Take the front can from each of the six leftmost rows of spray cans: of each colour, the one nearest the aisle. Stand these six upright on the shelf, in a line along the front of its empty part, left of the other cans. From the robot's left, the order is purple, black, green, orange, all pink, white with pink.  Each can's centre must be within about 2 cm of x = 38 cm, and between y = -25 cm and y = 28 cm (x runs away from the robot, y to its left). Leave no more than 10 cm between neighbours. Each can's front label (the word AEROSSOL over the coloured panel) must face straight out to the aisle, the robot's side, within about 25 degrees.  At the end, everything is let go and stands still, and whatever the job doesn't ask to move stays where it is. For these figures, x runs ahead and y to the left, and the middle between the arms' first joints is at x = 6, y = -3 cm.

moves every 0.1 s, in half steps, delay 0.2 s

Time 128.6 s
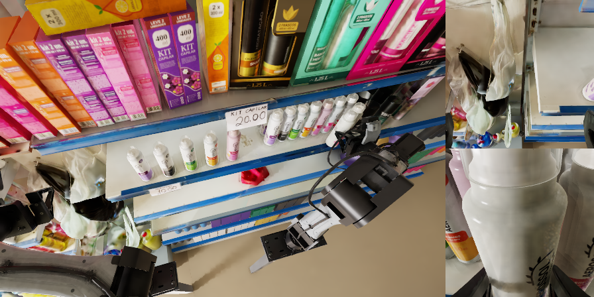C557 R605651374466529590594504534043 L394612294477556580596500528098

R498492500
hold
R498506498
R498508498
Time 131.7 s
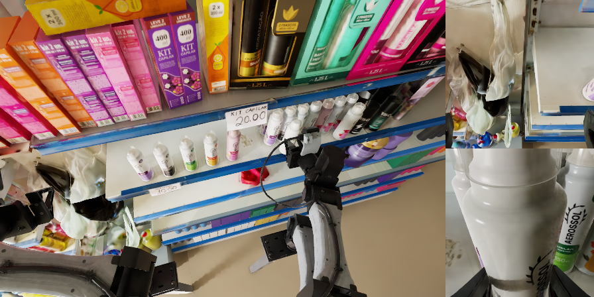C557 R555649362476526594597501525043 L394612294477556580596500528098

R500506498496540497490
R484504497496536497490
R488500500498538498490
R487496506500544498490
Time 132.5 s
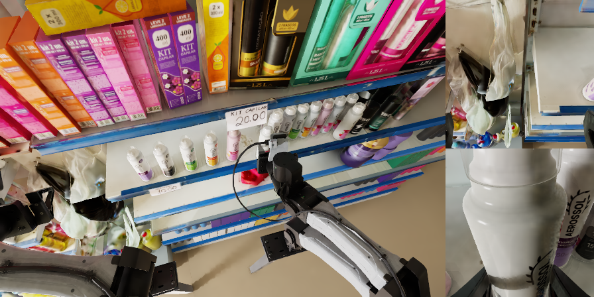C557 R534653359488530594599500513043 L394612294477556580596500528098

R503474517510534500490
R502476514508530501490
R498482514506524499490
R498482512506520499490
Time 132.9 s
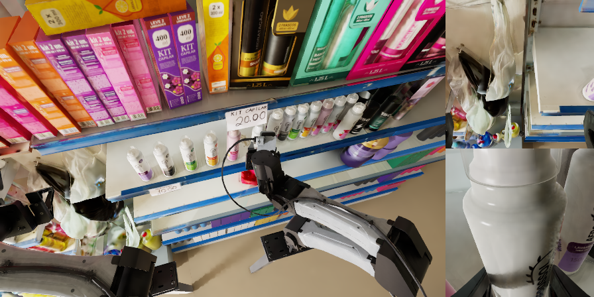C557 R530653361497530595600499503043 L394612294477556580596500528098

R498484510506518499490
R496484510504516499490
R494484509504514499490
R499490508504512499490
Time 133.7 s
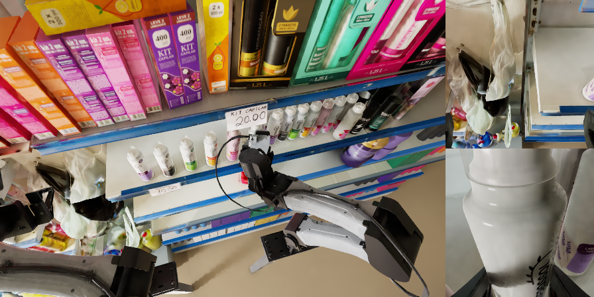C557 R527653363504528596600500496043 L394612294477556580596500528098

R510500502503508494490
R510500502503508494490
R510500502501508494490
R510500502501508494490
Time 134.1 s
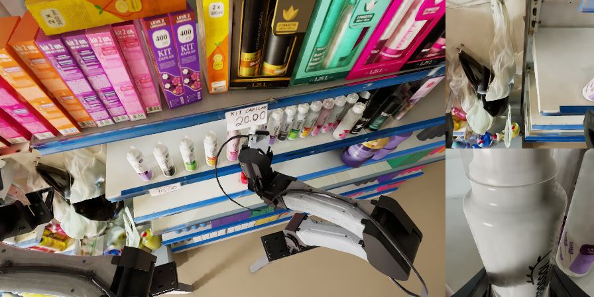C557 R527653363504528596600501496043 L394612294477556580596500528098

R510500502501508494490
R508500501501508494490
R506500501501506496490
R504500501
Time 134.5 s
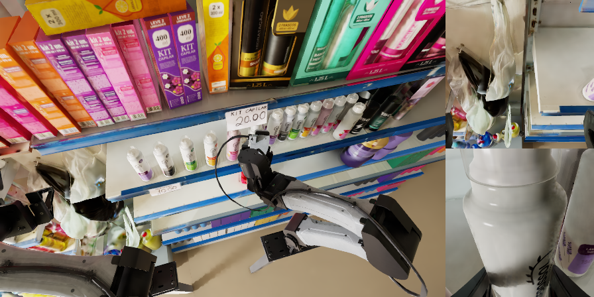C557 R527653363506527596600500493043 L394612294477556580596500528098

hold
hold
hold
hold
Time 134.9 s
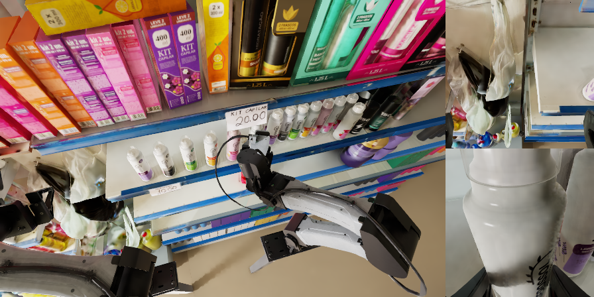C557 R528653363508527596600499491043 L394612294477556580596500528098

R500498500500498500524
R500500500500498500524
R500500500500498500520
hold
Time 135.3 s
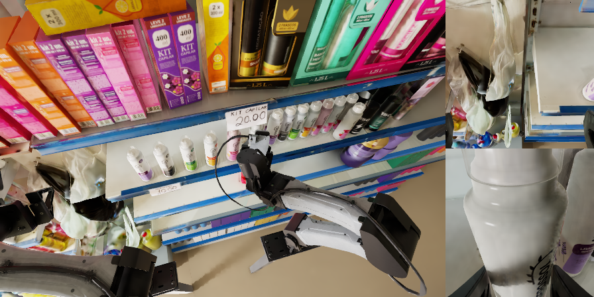C557 R528653363509527596600499491055 L394612294477556580596500528098

hold
R496498499
R495498481500492502500
R494498464500486502500
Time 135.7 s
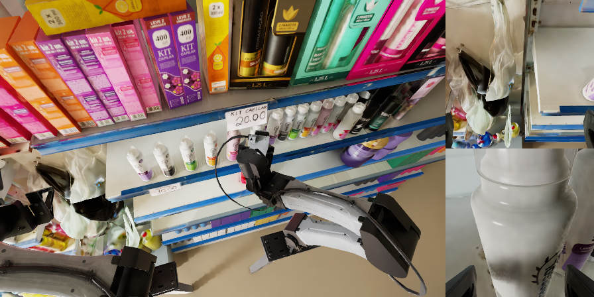C557 R528653363509527596600498492065 L394612294477556580596500528098

R493498446502480502500
R492504440500478500500
R493508446498480498500
R494490444498476500500
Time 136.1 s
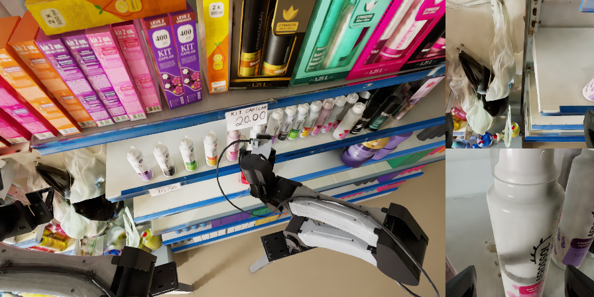C557 R527651356499526596600500501065 L394612294477556580596500528098

R495476436498472500500
R496478455502480502500
R491480480503490507500
R494492497
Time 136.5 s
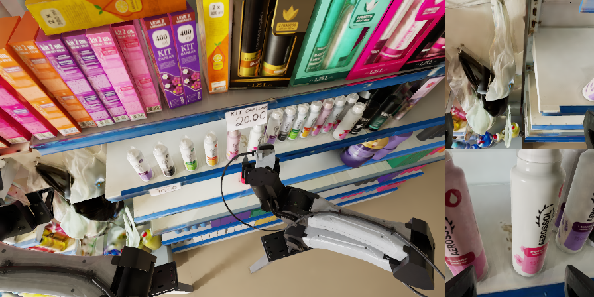C557 R526649347488528595599498514065 L394612294477556580596500528098

R496494499
R496494499
R498494500
R498494500
R498494500
R498494500
R498494500
R498496500
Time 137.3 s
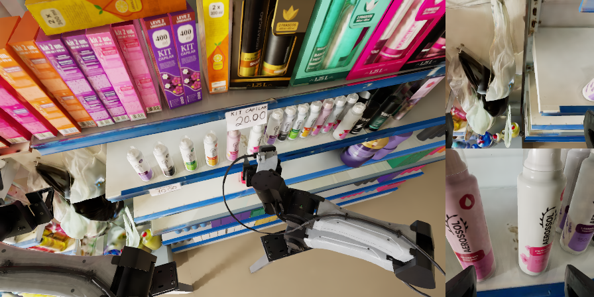C557 R526648346485526595599500516065 L394612294477556580596500528098

hold
hold
hold
hold
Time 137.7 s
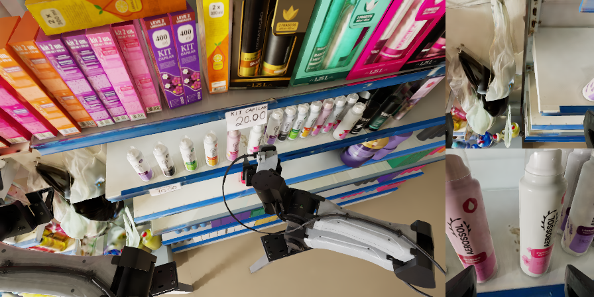C557 R526647346484526595599500516065 L394612294477556580596500528098

hold
hold
hold
hold
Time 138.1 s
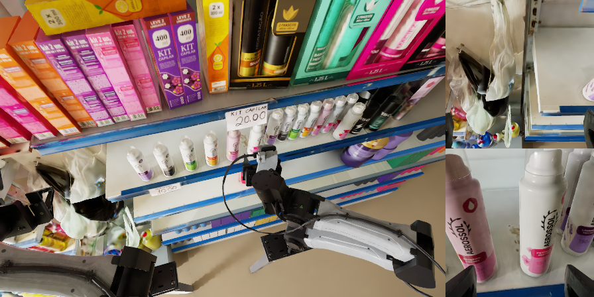C557 R526647346484526595599500516065 L394612294477556580596500528098

hold
hold
hold
hold
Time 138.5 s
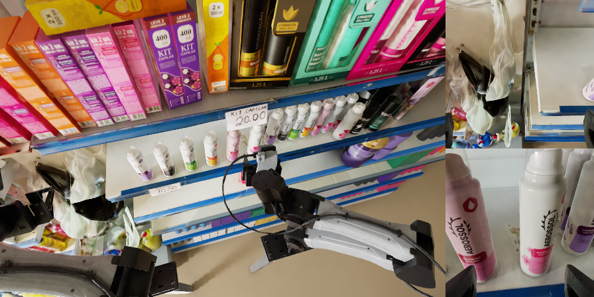C557 R526647346484526595599500517065 L394612294477556580596500528098

hold
hold
hold
hold
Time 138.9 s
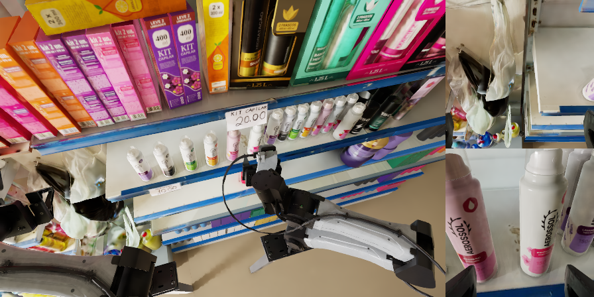C557 R526647346484526595599500516065 L394612294477556580596500528098

done
